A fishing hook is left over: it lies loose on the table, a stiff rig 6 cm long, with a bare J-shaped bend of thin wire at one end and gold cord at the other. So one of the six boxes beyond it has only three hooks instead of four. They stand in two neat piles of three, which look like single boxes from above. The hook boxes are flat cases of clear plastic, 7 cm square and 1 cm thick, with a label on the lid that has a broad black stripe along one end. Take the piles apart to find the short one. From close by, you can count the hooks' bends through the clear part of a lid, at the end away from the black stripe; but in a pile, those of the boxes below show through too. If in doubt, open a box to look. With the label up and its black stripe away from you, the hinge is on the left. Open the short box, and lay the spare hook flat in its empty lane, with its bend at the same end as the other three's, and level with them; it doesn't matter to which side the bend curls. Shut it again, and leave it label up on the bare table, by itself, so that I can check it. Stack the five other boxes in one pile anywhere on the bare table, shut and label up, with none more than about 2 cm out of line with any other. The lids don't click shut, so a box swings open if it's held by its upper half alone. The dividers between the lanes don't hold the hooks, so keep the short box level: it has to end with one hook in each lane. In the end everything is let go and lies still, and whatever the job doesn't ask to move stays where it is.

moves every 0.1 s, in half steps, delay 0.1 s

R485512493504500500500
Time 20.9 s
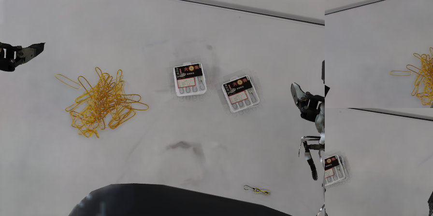C576 R577708313504557582600496498121e572704187 L432702337536555575590500457120e413698216

R469524489510500501500
R450542480512498503500
R444548477514498503500
R446548475510498503500
R446552475510498503500
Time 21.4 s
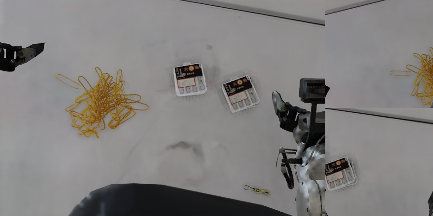C576 R568715310503546589600496499121e567703177 L432702337536555575590500457120e413698216

R446550477514500501500
R446552475510500501500
R444552475510498503500
R444550475514498503500
R446552475512498503500
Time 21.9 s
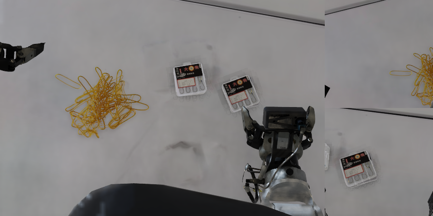C576 R554726305502532595600497499121e560700167 L432702337536555575590500457120e413698216

R444550475510498503500
R444550477512500501500
R446550477512500501500
R450546478510498501500
R456540482510498501500
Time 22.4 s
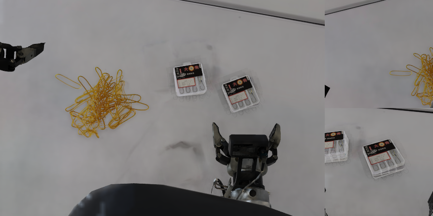C576 R541737299501519598600498499121e554698164 L432702337536555575590500457120e413698216

R463534485508500501500
R469528489506500501500
R475518494506500501500
R482514496506500499500
R486510495
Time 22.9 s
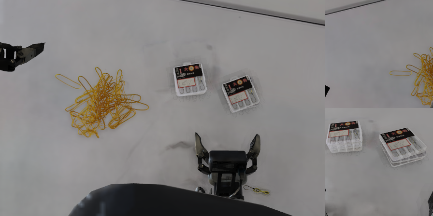C576 R534743296501513599600499500121e551699165 L432702337536555575590500457120e413698216

R488510497502500500500
R488508497504500502500
R488508499
R488508499502500500500
R490504499
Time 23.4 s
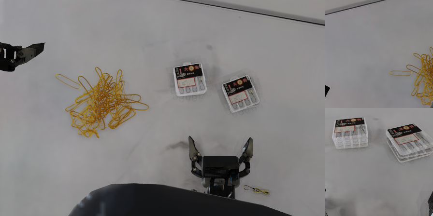C576 R531745295500510599600499500121e549699166 L432702337536555575590500457120e413698216

R494504499
hold
hold
R500498502
R500498502
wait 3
R503494510488494501495
R506488518474488500495
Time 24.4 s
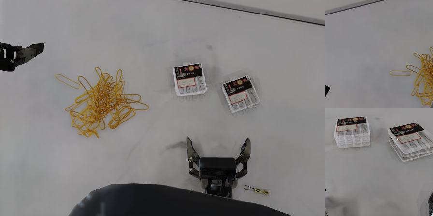C576 R530747296499515599600500501120e550699167 L432702337536555575590500457120e413698216

R515478529472486498491
R519482534472486496493
R526484546472486496491
R529486554474486496494
R531484559473486494491
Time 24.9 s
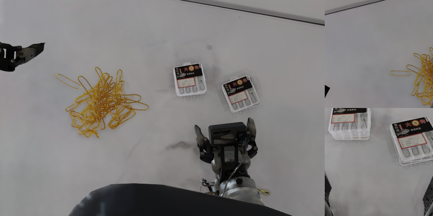C576 R534745304486543589599500515107e557702173 L432702337536555575590500457120e413698216

R531484559473486492494
R529480558475488492491
R525482550479490494494
R520486540486492495500
R517492531486492495493
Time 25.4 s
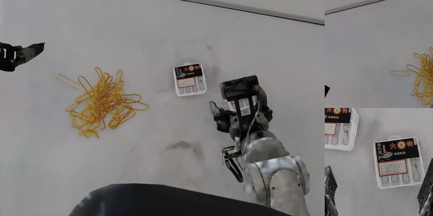C576 R539743316480563575597500526097e562706190 L432702337536555575590500457120e413698216

R514494525484492495494
R514492523488494495500
R512492519490494495500
R507496511492496497500
R507494513490494497494
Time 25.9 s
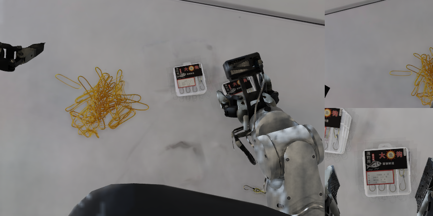C576 R542742320479572566595499531091e564706202 L432702337536555575590500457120e413698216

R507496511484492495494
R509492515483492493500
R505492514490494495500
R501494508
hold
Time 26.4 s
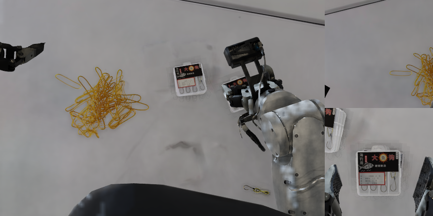C576 R543741323479580556593500536086e565704210 L432702337536555575590500457120e413698216

hold
hold
R498524498
R498548500500498500500
R500556496
R501550494
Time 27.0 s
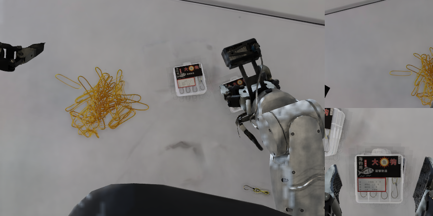C576 R543748323478579557593500537086e565704210 L432702337536555575590500457120e413698216

R501528494
R501520494
R502518498
R502514496498498500473
R502506496498498500473
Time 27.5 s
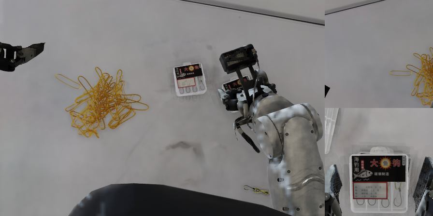C576 R543753323477580556593500537076e565705209 L432702337536555575590500457120e413698216

R504502498500500498483
R504502500500500498490
R504502500500500500490
R504502500500500500490
R502490498
R502478498
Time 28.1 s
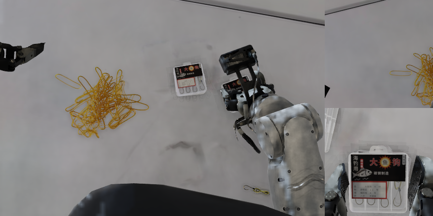C576 R543753322478580555593500538070e565705210 L432702337536555575590500457120e413698216

R500466502
R500464504
R500476504
R500488504
R498496502
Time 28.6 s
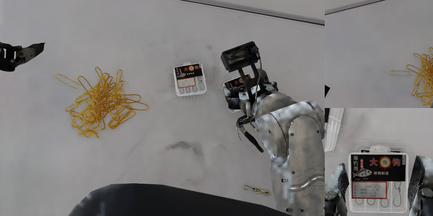C576 R543748322478580555592500538070e565704210 L432702337536555575590500457120e413698216

R498496502
R500496502
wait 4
R479500508500506500490
R457500514500510500490
R431500518500508500490
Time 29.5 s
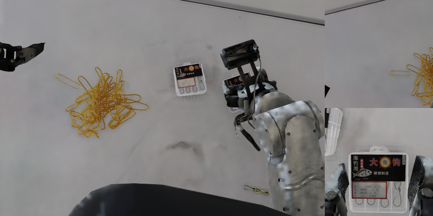C576 R540747324480580557594500534070e562704211 L432702337536555575590500457120e413698216

R428500520500510500490
R431498518500510502490
R439500515500508500490
R447502515500508500490
R451500514498506500490
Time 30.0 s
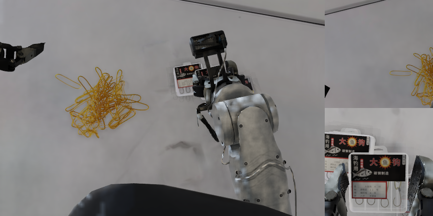C576 R524747329486580559597500524070e552704216 L432702337536555575590500457120e413698216

R461500511498504500490
R471500509500504500490
R478506504
R482508504
R486508503500502500490
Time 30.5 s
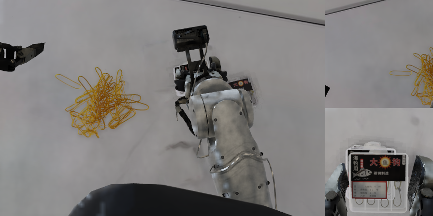C576 R517747331487580559598500521070e547702218 L432702337536555575590500457120e413698216

R486508503
R488508503
R494510501
R498512500
R498512498
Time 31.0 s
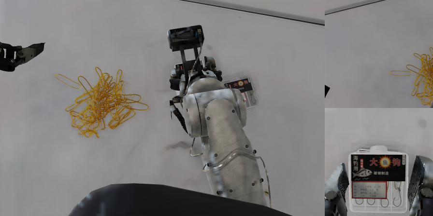C576 R516749332488580559598500520070e546702219 L432702337536555575590500457120e413698216

R498508498500502498516e510500505
R498504498500500498516e510500505
R500502500500498498511
hold
hold
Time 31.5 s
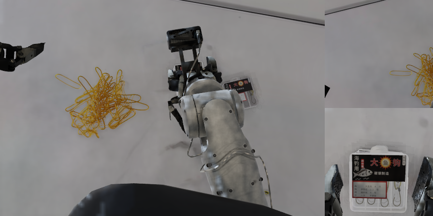C576 R515750331488580559598500520084e548702219 L432702337536555575590500457120e413698216

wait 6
R508480497
R516458495500496500500
R541466490502492502500
R563488482500490502500
R572504478498492498500
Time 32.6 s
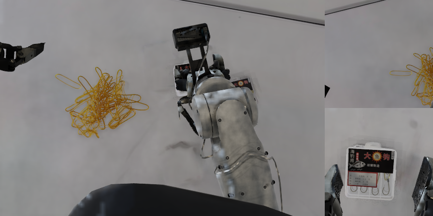C576 R522745329485580558597500526084e552703218 L432702337536555575590500457120e413698216

R565502480500490500500
R557502481500490500500
R553502483500494500500
R541500486500496500500
R529502489
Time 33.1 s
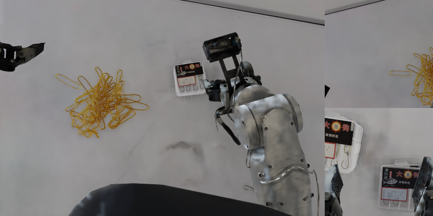C576 R536745325481580557594499533084e562704213 L432702337536555575590500457120e413698216

R521502492500496500500
R519502492
R520500494
R515500493500498502500
R513500493
